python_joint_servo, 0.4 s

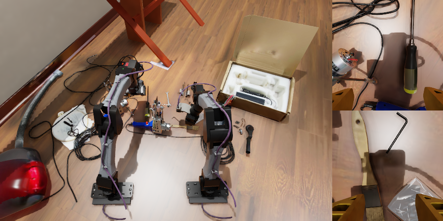R joints 2 112 79 -51 -17 -72, 380 -167 59, 8 29 -95, 97 -26 0, 47. L joints -12 131 129 -73 -4 -14, 494 137 154, 28 2 -96, 4 -100 -1, 65. Camera -180 -48 981, 56 1 -83, -1 -100 -2
right.servo_j([0.040, 1.962, 1.381, -0.887, -0.290, -1.251])
right.gripper.move(0.047)
left.servo_j([-0.216, 2.287, 2.252, -1.269, -0.077, -0.240])
left.gripper.move(0.065)

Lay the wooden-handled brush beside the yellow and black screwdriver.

right.servo_j([0.021, 1.924, 1.289, -0.882, -0.340, -1.382])
right.gripper.move(0.048)
